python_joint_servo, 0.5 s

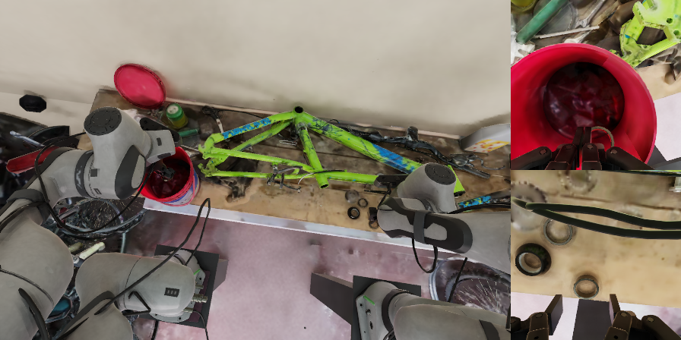R joints 4 -4 2 -168 -1 151 -2, 275 -320 54, -21 -3 -98, 14 -99 0, 55. L joints 0 -40 15 -168 12 129 23, 295 421 204, 0 0 -100, -33 -94 0, 5. Camera 103 100 1007, 29 4 -96, 15 -99 0
right.servo_j([0.071, -0.075, 0.036, -2.925, -0.009, 2.633, -0.035])
right.gripper.move(0.055)
left.servo_j([0.002, -0.692, 0.261, -2.935, 0.215, 2.249, 0.393])
left.gripper.move(0.005)

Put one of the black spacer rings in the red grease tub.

right.servo_j([0.070, -0.079, 0.035, -2.926, -0.010, 2.632, -0.037])
left.servo_j([-0.002, -0.683, 0.266, -2.942, 0.225, 2.260, 0.388])
left.gripper.move(0.000)
